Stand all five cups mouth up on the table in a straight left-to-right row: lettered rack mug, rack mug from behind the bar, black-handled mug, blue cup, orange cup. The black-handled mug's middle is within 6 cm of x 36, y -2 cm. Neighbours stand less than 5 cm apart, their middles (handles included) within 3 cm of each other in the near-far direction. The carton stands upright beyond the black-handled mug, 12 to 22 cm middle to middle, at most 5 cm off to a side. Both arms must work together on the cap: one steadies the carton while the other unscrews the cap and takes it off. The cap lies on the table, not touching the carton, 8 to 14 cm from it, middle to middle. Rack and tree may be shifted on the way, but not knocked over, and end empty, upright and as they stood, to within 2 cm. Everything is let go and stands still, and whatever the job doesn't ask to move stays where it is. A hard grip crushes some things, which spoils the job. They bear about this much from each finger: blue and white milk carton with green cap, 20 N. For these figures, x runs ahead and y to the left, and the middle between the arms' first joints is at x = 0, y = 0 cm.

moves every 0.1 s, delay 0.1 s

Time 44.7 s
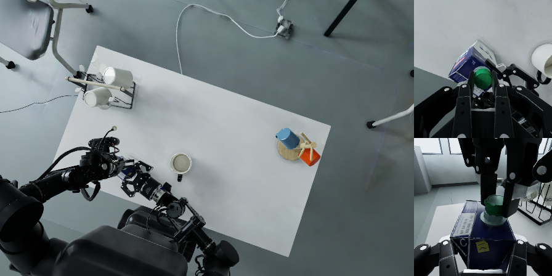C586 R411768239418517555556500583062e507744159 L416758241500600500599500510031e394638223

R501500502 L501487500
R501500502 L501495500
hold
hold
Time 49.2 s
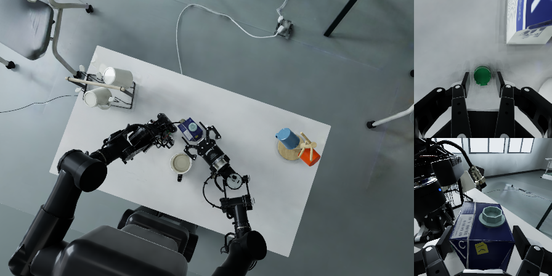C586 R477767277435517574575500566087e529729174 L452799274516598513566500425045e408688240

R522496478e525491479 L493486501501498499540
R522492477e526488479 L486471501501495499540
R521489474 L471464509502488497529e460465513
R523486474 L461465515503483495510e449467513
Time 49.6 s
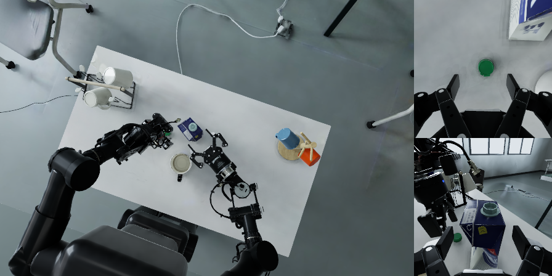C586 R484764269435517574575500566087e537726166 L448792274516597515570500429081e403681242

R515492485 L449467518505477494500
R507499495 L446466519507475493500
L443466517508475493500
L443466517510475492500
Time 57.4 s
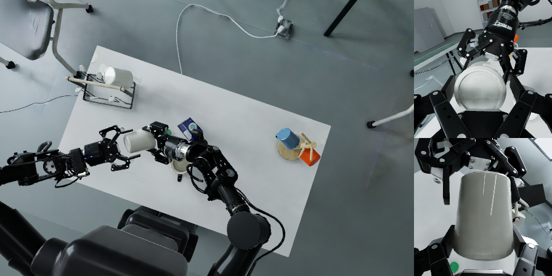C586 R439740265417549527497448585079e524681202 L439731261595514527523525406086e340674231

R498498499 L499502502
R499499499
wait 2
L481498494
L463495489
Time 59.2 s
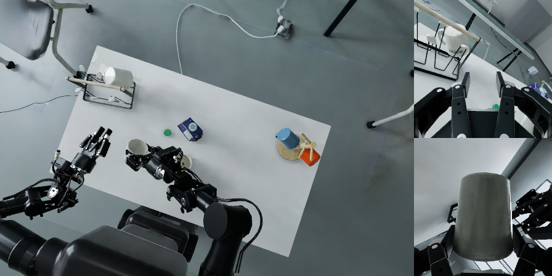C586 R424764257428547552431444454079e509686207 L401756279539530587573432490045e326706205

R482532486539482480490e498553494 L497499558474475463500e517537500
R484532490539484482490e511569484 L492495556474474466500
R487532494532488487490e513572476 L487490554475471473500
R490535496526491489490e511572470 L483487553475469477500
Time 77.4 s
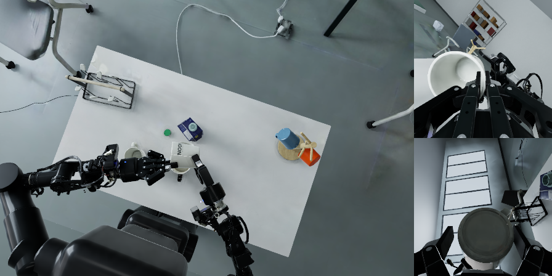C586 R483724253453498588487599495086e532734136 L472716243599501513510432427010e346712228

R501502500
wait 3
R509501485
R517501469
R526502465501500495500
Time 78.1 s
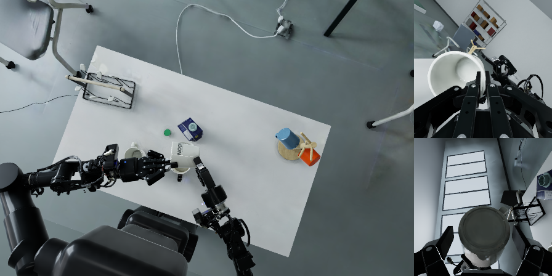C586 R485724249453498589488599495086e533732133 L472716243599501513510432427010e345712228

R532503469502500489500
R543504480503499477500 L489517497510510511491
R550505490505498468500e520467486 L478534493519519523491
R558506499507497461492e521468497 L471541499524520528491
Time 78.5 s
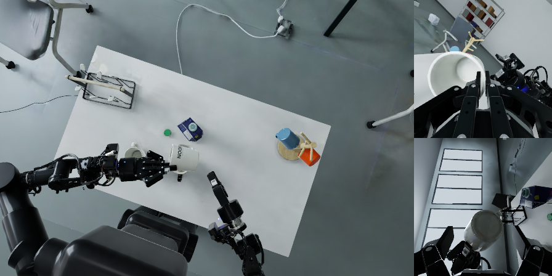C586 R499725239452505588511599500086e540719120 L469721240599510502508439421010e344708229

R560507503508496457492 L472538498525521527491
R561508505508494455494 L472538498525522527491
R561509506508493456500 L473536497524522526491
R560513506507491456500e519466516 L474536497524522526491
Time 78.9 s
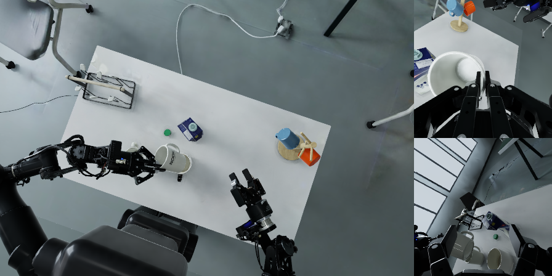C586 R523729240455524586567573514079e548707122 L457739238584552483497472404010e344695234

R559515506506489455500e518468518 L475536496524522527491
R558520504503488455500 L475536495524523527491
R558521505502488457500 L476535493523524526491
R556523506500488458500 L479536493520521523491e538475516
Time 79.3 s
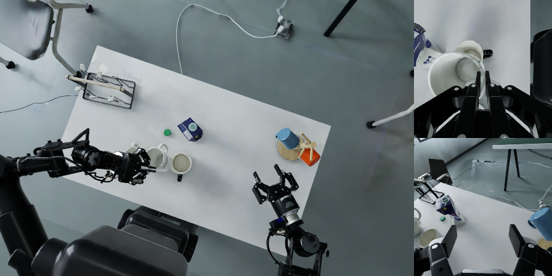C586 R546737241464545582593516532079e554697129 L445755236550585484471499404010e353688240

R554525506499488458500 L483537494518518519491e540479514
R552526506496488459500e506490524 L489538498512512513491
R550529505494489461500e505491525 L495538498506507507491
R552530505491490461500 L498536499503502503491
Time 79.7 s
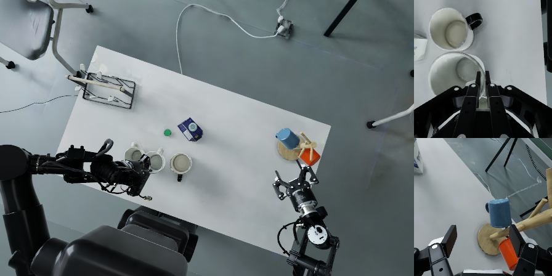C586 R572750243488567573575457551079e557695139 L439773234526597495450509414010e367683245

R550532505489492462500 L499533498e515506503
R547532507488493463500 L500526499e514500502
R546533507487494464500 L499518503
R524519506493497480500e499502520 L500508502
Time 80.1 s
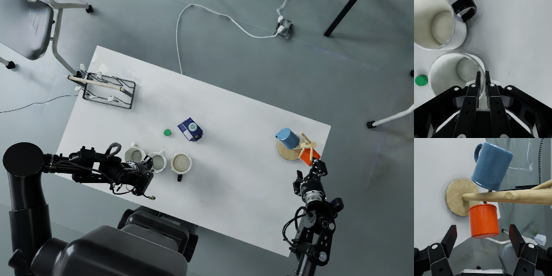C586 R591762244518576562541437565079e557696147 L438783234525597496450509414010e371686246

R503506504498499495500e500496508 L499504501
L500501501500500500527
L500501501500500500527
L499501501500500500522
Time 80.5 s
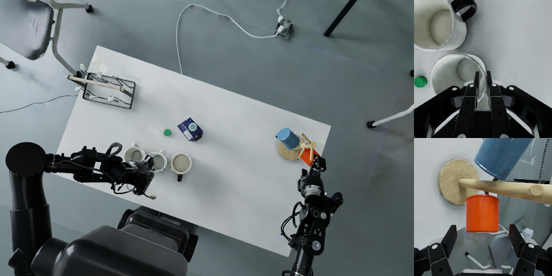C586 R595765245526576559533435569079e557696152 L439784234525597495450509414022e372687246

L499501502501500500505
hold
hold
hold
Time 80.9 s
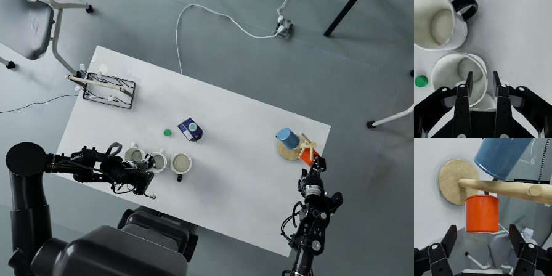C586 R595765246526576559533435569079e557696152 L439784234525597496450510414035e372687246

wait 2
L498489500
L495479501
L496471503
L496469503e494470497
L496465503e494467495
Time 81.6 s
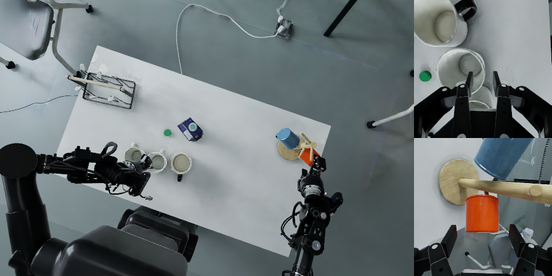C586 R595765245526576559533435569079e557696152 L436775233525597495450508414035e368680245

L496462505
Re501494502 L498476504
Re501494502 L501491503
hold
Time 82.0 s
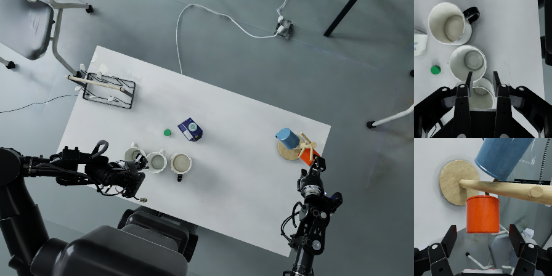C586 R595766245525576559533436569079e557695152 L435766235525597496450510414035e366672243

hold
hold
hold
hold
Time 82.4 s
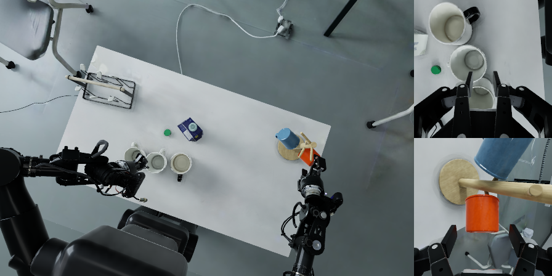C586 R595766245526576559533436569079e557695152 L435766235525597496450510414035e366672243

hold
hold
hold
R504509507 L514494504488487495540
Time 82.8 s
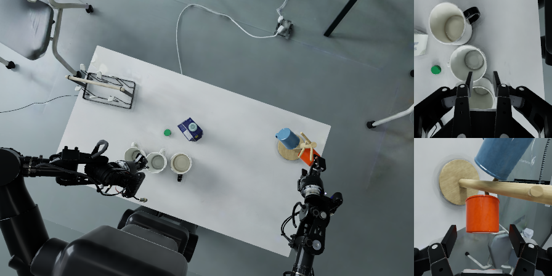C586 R595766245526576559533435569079e557696154 L435765235525597496450510414035e365673243

R507518513 L528489509476474489540
R504522516 L533488517473467485539
R504519515 L530489515473467485520
R503516513 L530489514474469485509
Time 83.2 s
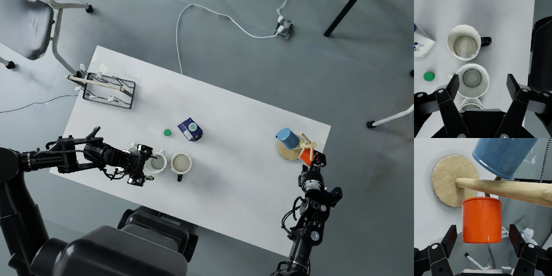C586 R598772251526576559533435569079e554700160 L448759238549584477487480403085e362680243

R503514512 L530488513474469484500
R501509507500500501469 L530488511472470484500
R499503503500500501469 L529488510470472485500
R499501500500499500479 L530487509468473488500
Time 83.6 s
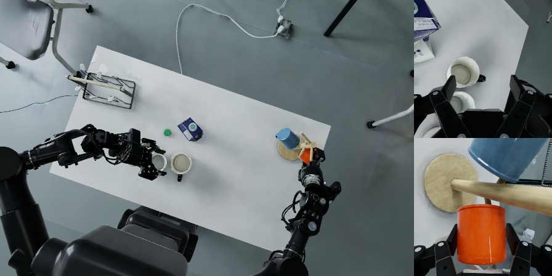C586 R599776253526576559534435568064e552703166 L462752243577558475517443420086e358690242

R498501501500499500485 L530487507465473490500
R502495496500500500485 L530487507463474492500
R505490492500500501485 L529488506461475494500
R510485486e508484488 L528488506460475497500
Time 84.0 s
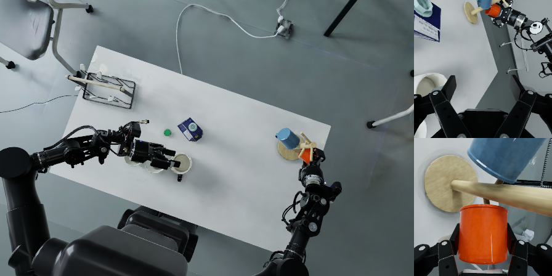C586 R599774253525576560533435569064e553702165 L473746246591538482529412463086e359699241

R510483484e509482485 L527489506459475499500
R511477480 L526489505458476499500
R509474477501498500490 L526489505458477499500
R501468471501495502490 L525490506457479499500
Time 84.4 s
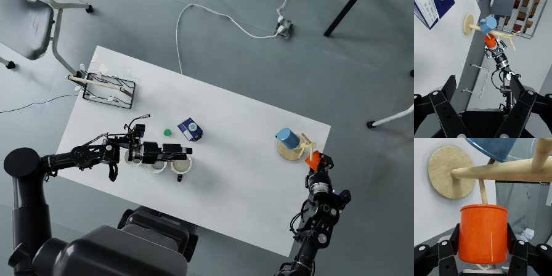C586 R603766246524576560534435568064e556695158 L484740251596528498527409532086e362706240

R493463468500492503490 L525490506457480498500
R479458473501488503490 L524491508456481495500
R468457476501484503490 L524491508455482493500
R458461486502482502490 L523492510454483491500
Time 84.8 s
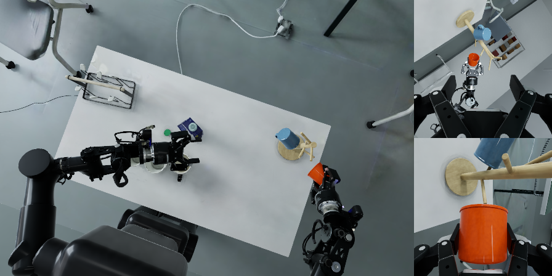C586 R597751235512576564527436572064e558684144 L493736256596526510505448585086e369713239

R453465495502481500490 L523491510454484489500
R446475508502480499490 L514497505473491494500
R444479517503481498490 L505501499493498498500
R442487524503481497490
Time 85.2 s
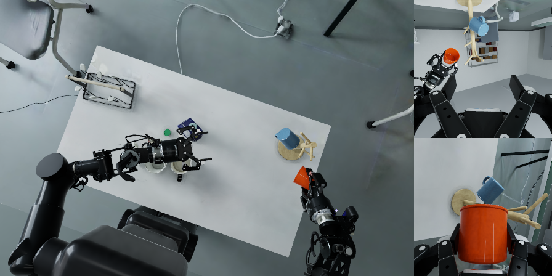C586 R577739235495574567507434574064e557677137 L500733259597521515486494599086e377721235

R442491528503481495490 L500502500
R441495531504481494490e502502520
R441496532504482494490e502502524
R442499531504482493490
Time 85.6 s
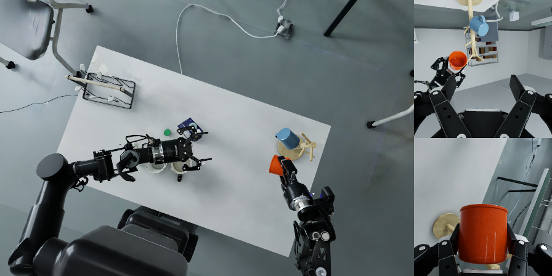C586 R555736246483572567483431570064e558678143 L500733259597521515486494599086e377721235

R440500531505481492490
R439501528506481491490
R437500527507480490490
R436500523508479488490
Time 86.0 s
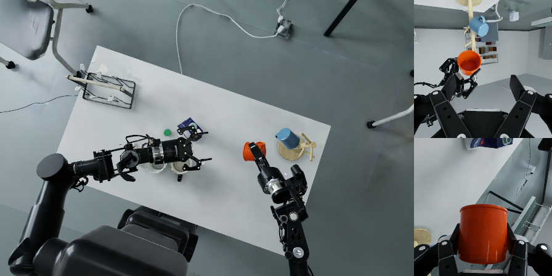C586 R529736259474570567454430555064e557681155 L500733259597521515486494599086e377721235

R435499521508479487490e492499534
R460499511505487492490e494495522
R485499503502495498490
hold
